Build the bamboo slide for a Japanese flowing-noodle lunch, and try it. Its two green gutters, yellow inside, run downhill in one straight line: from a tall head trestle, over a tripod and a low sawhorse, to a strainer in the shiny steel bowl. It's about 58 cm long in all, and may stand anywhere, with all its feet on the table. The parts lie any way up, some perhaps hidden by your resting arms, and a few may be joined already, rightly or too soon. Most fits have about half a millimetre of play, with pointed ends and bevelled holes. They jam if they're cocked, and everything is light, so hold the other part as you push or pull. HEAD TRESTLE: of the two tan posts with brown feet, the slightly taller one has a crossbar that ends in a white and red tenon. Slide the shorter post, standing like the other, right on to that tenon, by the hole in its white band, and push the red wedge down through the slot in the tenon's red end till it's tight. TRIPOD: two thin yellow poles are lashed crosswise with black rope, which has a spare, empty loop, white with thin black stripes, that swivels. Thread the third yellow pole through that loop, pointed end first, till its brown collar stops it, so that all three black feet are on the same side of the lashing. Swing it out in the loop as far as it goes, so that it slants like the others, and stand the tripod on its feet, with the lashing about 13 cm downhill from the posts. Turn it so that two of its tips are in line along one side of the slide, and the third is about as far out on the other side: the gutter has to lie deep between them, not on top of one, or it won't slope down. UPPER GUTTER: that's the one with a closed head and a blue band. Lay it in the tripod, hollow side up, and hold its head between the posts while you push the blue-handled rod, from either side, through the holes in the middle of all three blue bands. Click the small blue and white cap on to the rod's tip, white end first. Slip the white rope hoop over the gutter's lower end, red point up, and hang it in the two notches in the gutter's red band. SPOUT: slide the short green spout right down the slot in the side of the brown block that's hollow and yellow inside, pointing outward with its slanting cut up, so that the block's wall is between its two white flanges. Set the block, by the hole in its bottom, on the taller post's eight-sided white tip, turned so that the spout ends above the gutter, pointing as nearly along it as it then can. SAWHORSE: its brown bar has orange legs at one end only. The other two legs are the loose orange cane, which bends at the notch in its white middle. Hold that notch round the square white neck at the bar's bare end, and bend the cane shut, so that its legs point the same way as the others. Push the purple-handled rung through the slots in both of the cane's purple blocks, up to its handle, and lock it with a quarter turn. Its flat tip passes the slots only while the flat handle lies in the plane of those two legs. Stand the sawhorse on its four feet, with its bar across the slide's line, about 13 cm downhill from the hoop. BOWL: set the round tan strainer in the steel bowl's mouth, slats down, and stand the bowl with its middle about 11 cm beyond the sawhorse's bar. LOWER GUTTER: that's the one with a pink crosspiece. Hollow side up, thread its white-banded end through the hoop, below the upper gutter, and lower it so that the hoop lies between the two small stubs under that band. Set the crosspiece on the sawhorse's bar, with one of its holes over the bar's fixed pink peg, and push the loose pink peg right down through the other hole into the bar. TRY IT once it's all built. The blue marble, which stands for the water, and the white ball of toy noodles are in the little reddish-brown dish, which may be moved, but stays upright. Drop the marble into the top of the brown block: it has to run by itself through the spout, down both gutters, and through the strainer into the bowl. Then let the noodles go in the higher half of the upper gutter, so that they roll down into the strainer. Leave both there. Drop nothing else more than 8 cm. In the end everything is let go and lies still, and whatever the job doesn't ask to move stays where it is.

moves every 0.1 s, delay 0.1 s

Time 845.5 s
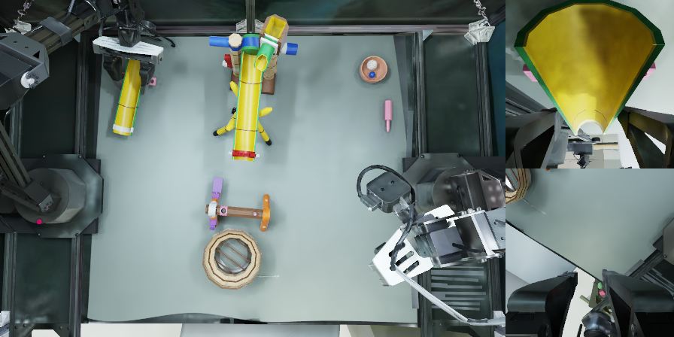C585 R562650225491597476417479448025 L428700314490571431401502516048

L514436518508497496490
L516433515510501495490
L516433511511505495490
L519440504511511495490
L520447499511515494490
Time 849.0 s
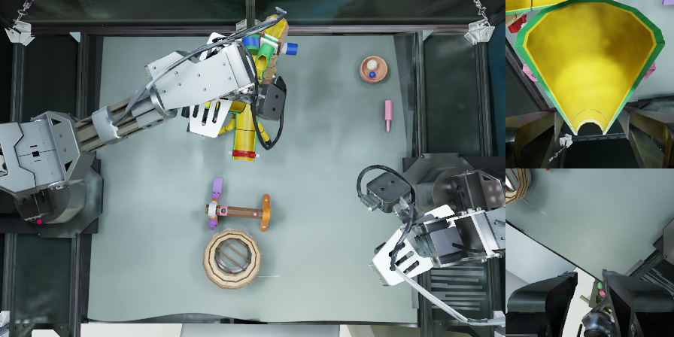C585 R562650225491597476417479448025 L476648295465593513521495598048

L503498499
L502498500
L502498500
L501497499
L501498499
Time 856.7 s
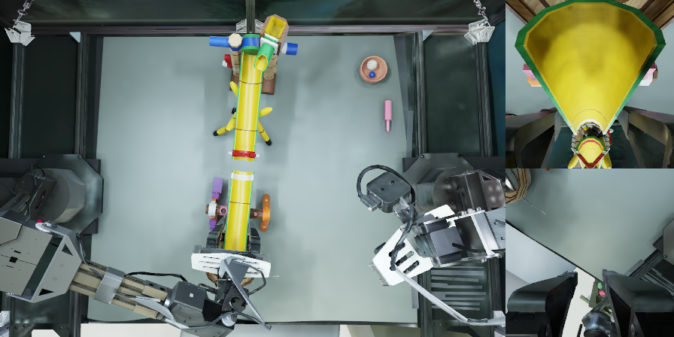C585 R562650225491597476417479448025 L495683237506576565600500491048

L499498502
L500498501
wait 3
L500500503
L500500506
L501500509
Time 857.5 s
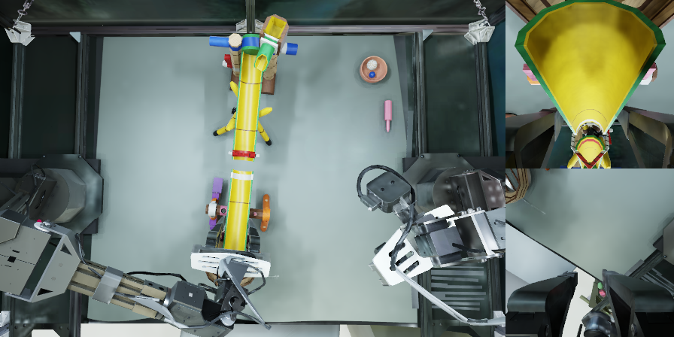C585 R562650225491597476417479448025 L494683238506576565600499492048

L501500510
L501501510
L501501509
L501501506
L500500502
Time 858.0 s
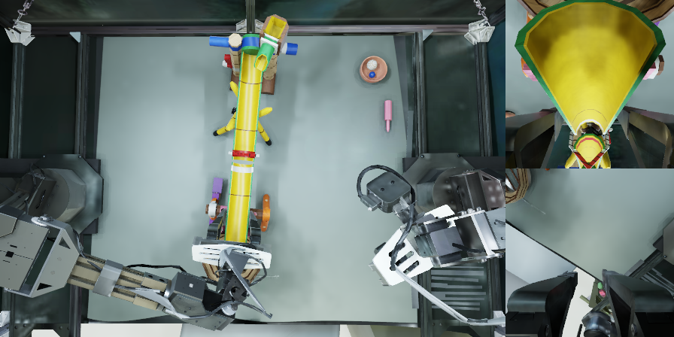C585 R562650225491597476417479448025 L495683242506576565600498493048

hold
hold
hold
hold
hold
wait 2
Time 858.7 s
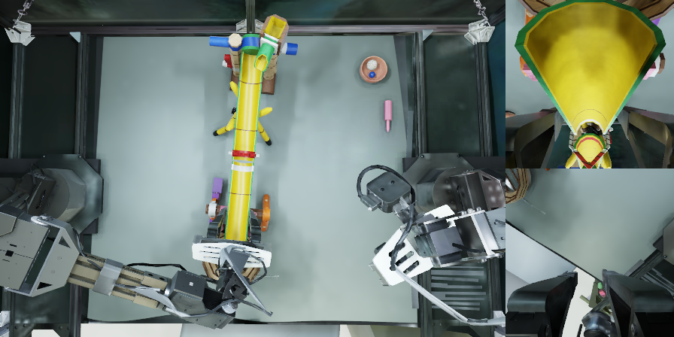C585 R562650225491597476417479448025 L495683242506576565600499492048

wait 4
L500500503
L501501505
L501500506499500500490
L501498506
L500497506
L500496504
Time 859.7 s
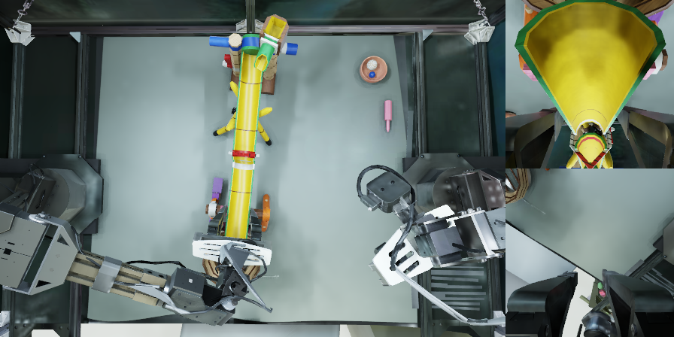C585 R562650225491597476417479448025 L495682244506576564600499491048

L500495502
L500494503
L500495505
L501496506
L501498507
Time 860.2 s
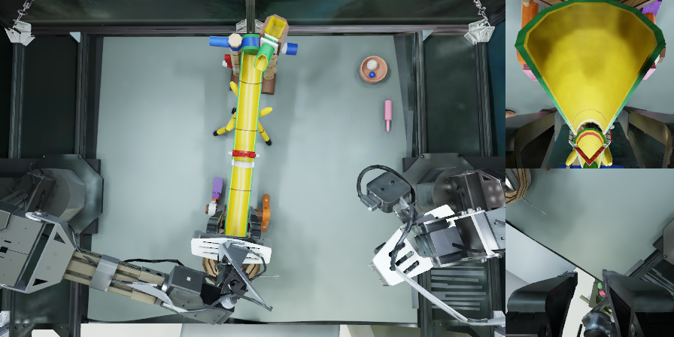C585 R562650225491597476417479448025 L495681245506576564600499491048

L502499508
L502499509
L501500510
L501500509
L501500510
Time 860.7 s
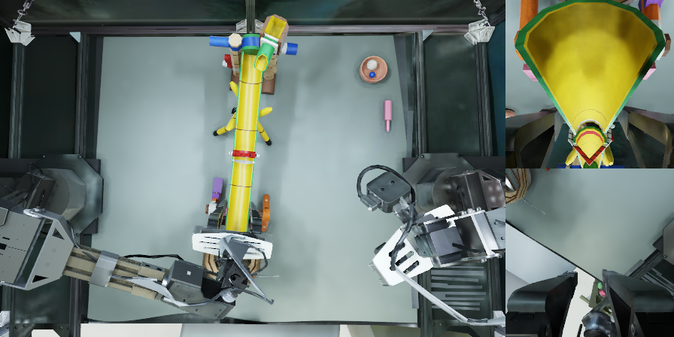C585 R562650225491597476417479448025 L495681247506577564600499491048

L501500507
L500499505
L500500502
hold
L500500502
L500500502
L500500502
L500500502
hold
L500499502
L500499502
L500499502
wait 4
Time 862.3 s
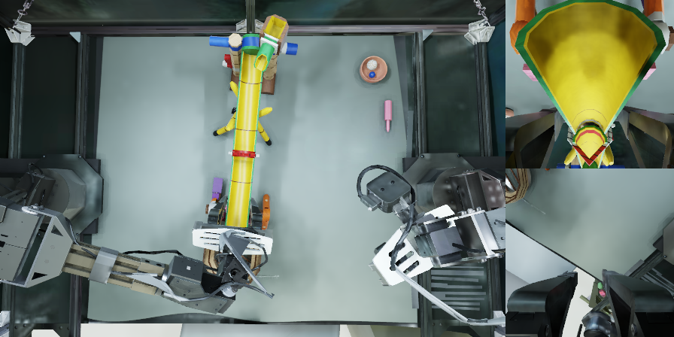C585 R562650225491597476417479448025 L495681249506577564600499492048

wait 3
L501501501
L501502503
L500503504499500500490
L500504504498500501490
L500504502497500501490
L500505500496500501490
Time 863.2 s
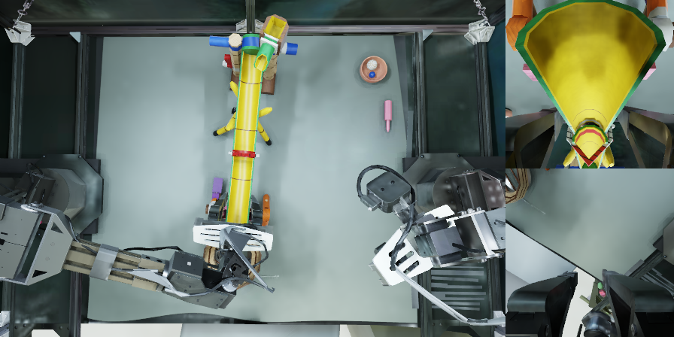C585 R562650225491597476417479448025 L495681251505577563600499492048

L500505498496500500490
L500505498496500500490
L500504499496501501490
L500503500496500501490
L500504499497500501490
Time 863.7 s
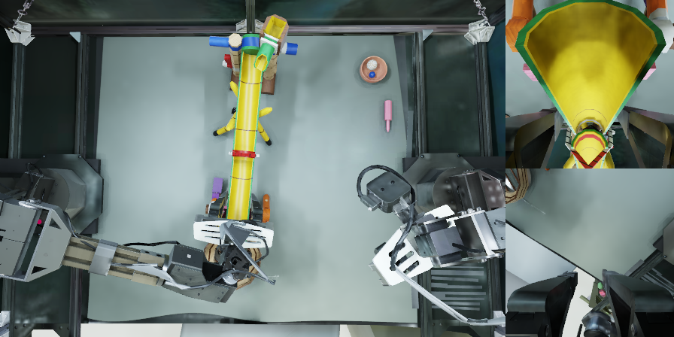C585 R562650225491597476417479448025 L496682251505580559600499492048

L500504499497500501490
L500505499497500501490
L500505500496500501490
L500505500497500501490
L500506499
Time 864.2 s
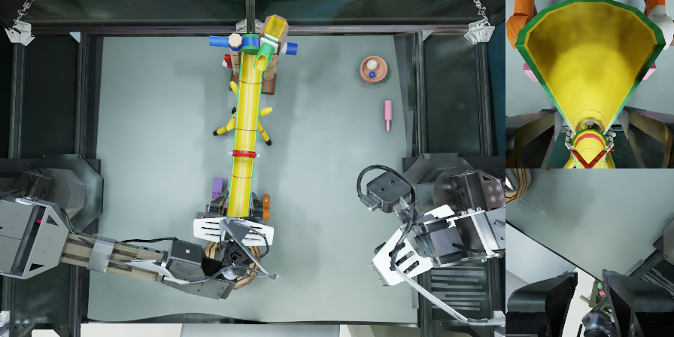C585 R562650225491597476417479448025 L496682252506582557600499492048

L500506498
L499506497
L499506497
L500506498
L500505498
L499506498
L499506498
L499506498
L499505498
L499505498
L499505499
L500505499
L500505499
L499505499
L500504499
L500504498
L500504498
L500504498
L500504498
L500504498
L500505499
L500507498
L500507498
L499508498
L499509498
L499509497
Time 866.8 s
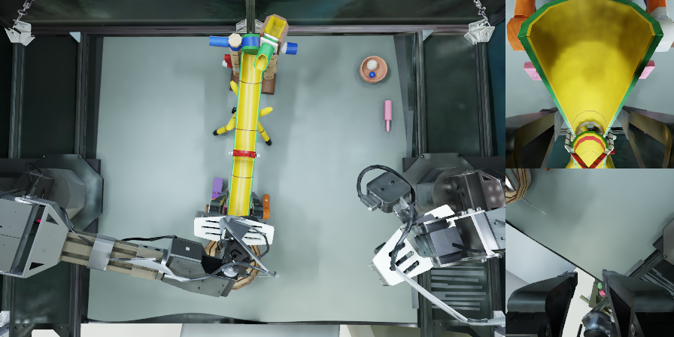C585 R562650225491597476417479448025 L496683251506583556600499492048

L499510497
L499510497
L499510497
L499508497
L499508497
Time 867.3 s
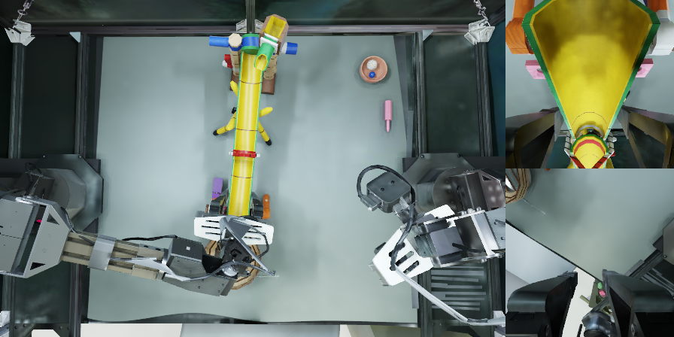C585 R562650225491597476417479448025 L496683251506583556600498492048

L499507497
L499507497
L500507497
L500507497
L500506497
L499506497
L499506497
L499505498
L499504498
L499504498
L499504498
L499504498
L499503498
L499503498
L499503499
L499503499
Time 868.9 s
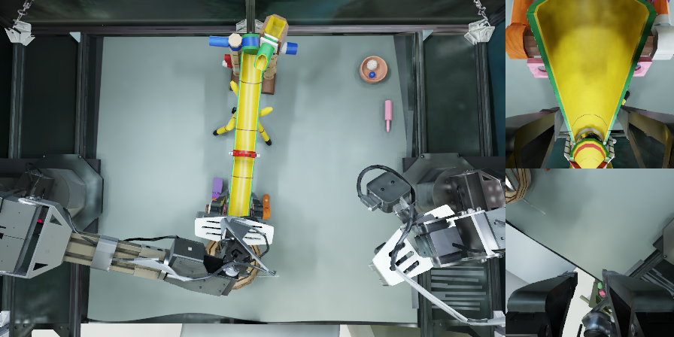C585 R562650225491597476417479448025 L496685251505583556600499492048

L499502499
L499502499
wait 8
L500501500
L500503500
L500503499
L500505499
L499505499
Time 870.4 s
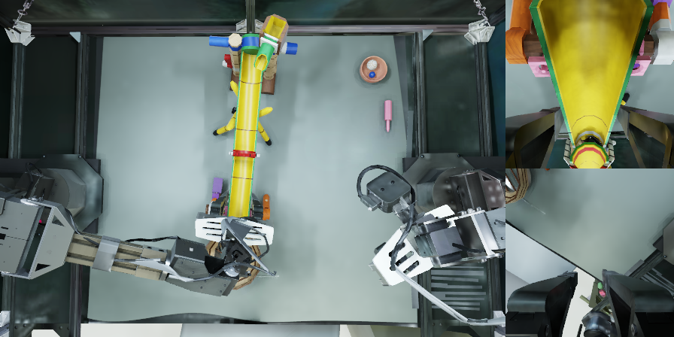C585 R562650225491597476417479448025 L496686251505583556600499493048

L499505499
L499504499
L500504499
L500505499
L500506499
L499506499
L499506499
L500506499
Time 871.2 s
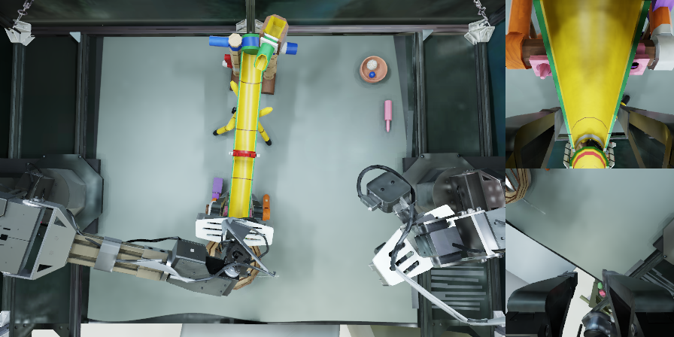C585 R562650225491597476417479448025 L496687250505582556600499492048

L500506499
L500506498
L500506499
L500506499
L500506499
L500506499
L500506499
L500506499
L500506498
L500506498
L500506498
L500506498
L500506498
L500504499
L500502500
L499499501500500500515
L500496501500500500515
L500496501500500500513
L501496501
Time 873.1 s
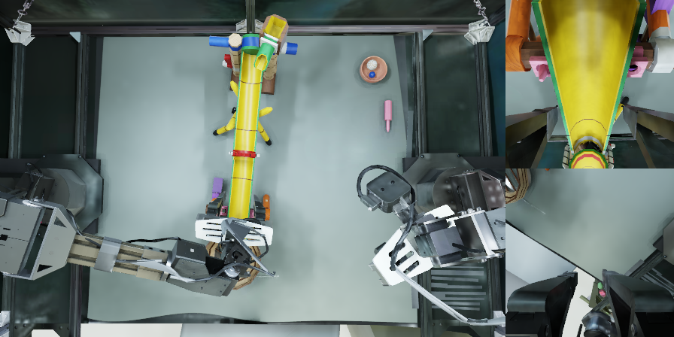C585 R562650225491597476417479448025 L495687250504583556600499493061

L501495501
L502495501
L502495501
L502495501
L502496501
L502496501
L502496501
L502496501
L502495501
L502496501
L502496501
L502496500
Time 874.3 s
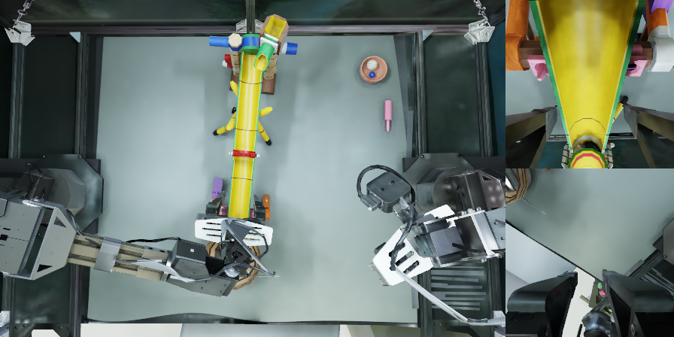C585 R562650225491597476417479448025 L495687250504583556600500493061

L501496500
L501496500
L501496500
L501496500
L501496500
L501496500
L501496500
R505507513500502499518 L501490496
R509514525499504498518 L501484491
R510519533499507497511 L501481488
R511520535499508497500 L499479485
R512520534500507497500 L498478485
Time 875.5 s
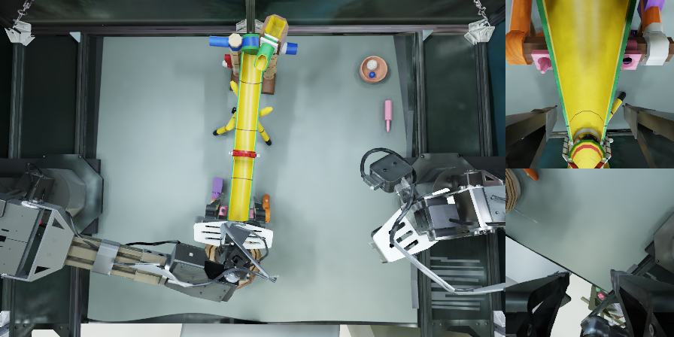C585 R565655234492597476414481453043 L495683248503582557600501493061

R510517529499506498500 L497479487499500498500
R510518530499506498500 L489478492497500496500
R511520532499507497500 L482476496496500495500
R510517528499506498500 L481479499496500495500
R510517528499506498500 L475482502496500495500
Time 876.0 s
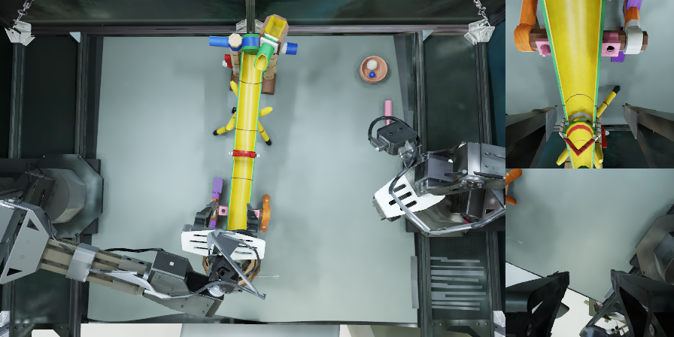C585 R569663248493597477409484461043 L490674246507584554600496493061

R511519529499506498500 L470482504495499495500
R510517527499506497500 L473484504495499496500
R510518529499507497500 L472484504495499496500
R511520531499506497500 L470483505495499496500
R511519530499507497500 L471484505495499496500
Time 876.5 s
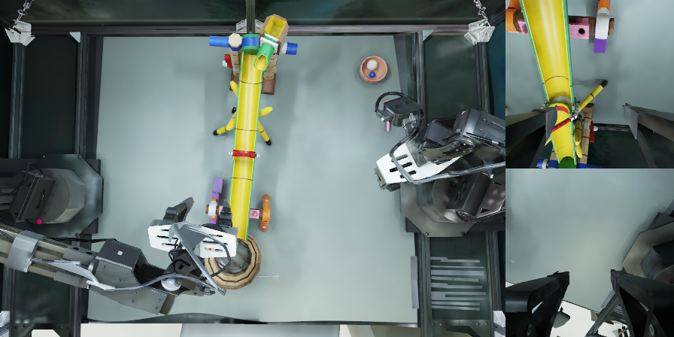C585 R573669260494597476406486468043 L478665248514586548599488494061

R511520531499507497500 L472484505496499496500
R512521532500507497500 L471485505496499496500
R512521532499507497500 L471485505495499496500
R513521533499507496500 L470485505495499496500
R513522534499507496500 L470485505495499497500
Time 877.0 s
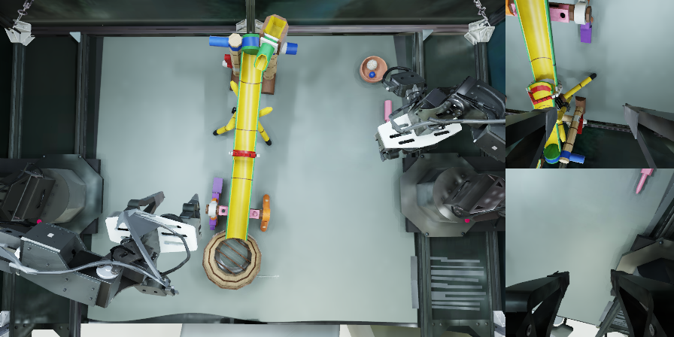C585 R577677274495597476403490478043 L466655250521588542598479496061

R514522535499507497500 L470485505496499497500
R514522535499507497500 L469486506496499497500
R514521535499507497500 L469485505495500497500
R512520536500507497500 L469485504495500497500
R511519537501507498500 L480494503
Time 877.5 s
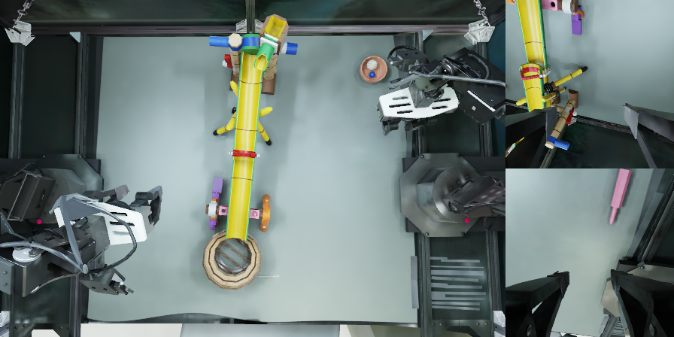C585 R583687288498597474401495488043 L452645253528589536595470500061

R511518539501507498500 L492502500
R512518539501507498500 L500508498
R512518536500507498500 L502508497
R510516532501506498500 L502508498501501503500
R508513527501504499500 L502508498
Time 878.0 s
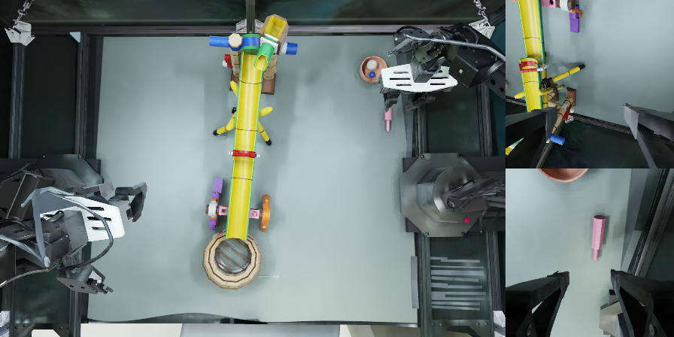C585 R588696303499596474400499499043 L450643254529589535595468500061

R506510522501503499500 L502508497
R504506517 L502508497
R504507512 L502508497
R503507508502502500500 L502508497
R502508506 L502508497
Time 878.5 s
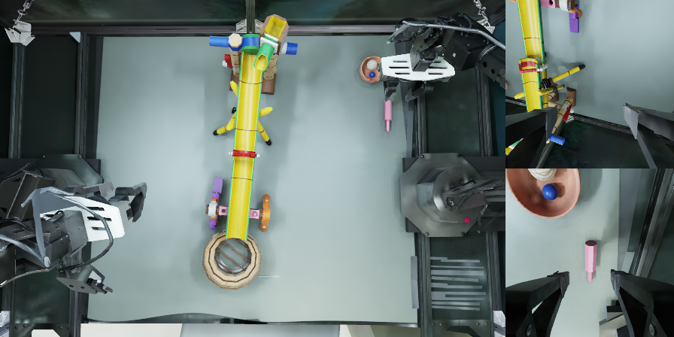C585 R589700308500596474400500501043 L450643254529589535595469500061

R502507504 L502507498
R503508503 L502507498
R504508502 L502506498
R504508501 L502506498
R503505499 L502506498
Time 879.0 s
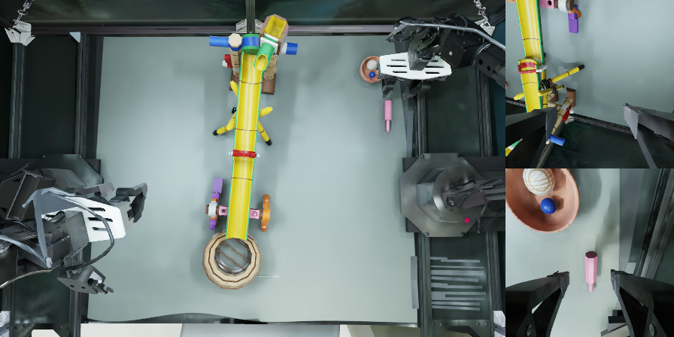C585 R589704310499597475400500502043 L450644254529589535595469500061

R503502498 L502506498
R503501498 L502506498
R502500499 L502506498
R502500499 L502506498
R502500499 L502506498
R502500499 L502506498
R502500499 L502506498
R503500499 L502506498
R502500499 L502506498
L502506498
